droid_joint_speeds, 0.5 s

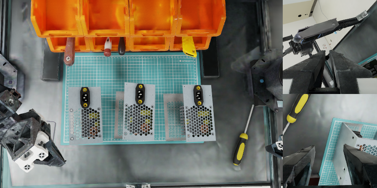R joints 65 -34 38 -16 70 -37, -193 -319 232, -15 34 -93, -25 90 37, 39. L joints -22 -26 37 -42 36 145, -210 160 279, -64 -50 -58, 47 35 -81, 5. Camera -161 1 806, 16 -2 -99, -2 -100 2

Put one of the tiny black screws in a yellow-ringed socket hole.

[0.00, 0.00, 0.00, 0.00, 0.00, 0.00, 0.30, 0.01, 0.23, -0.23, -0.28, -0.37, -0.19, 0.97]
